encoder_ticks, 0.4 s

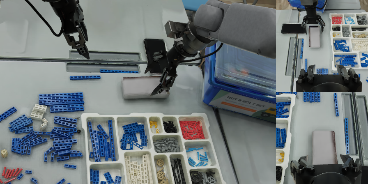R joints 34 74 -118 48 72 3 -53, 619 -120 42, -1 35 -94, 100 3 0, 87. L joints -37 -50 67 -75 -37 30 73, 564 100 259, 0 -42 -91, -100 0 0, 56. Camera 9 196 864, 55 -27 -79, -15 -96 22
2437,2894,701,2597,2862,2076,1442,87,1624,1475,2806,1194,1632,2394,2874,56

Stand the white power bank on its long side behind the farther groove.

2422,2900,703,2584,2862,2079,1447,88,1624,1475,2806,1194,1632,2394,2874,58
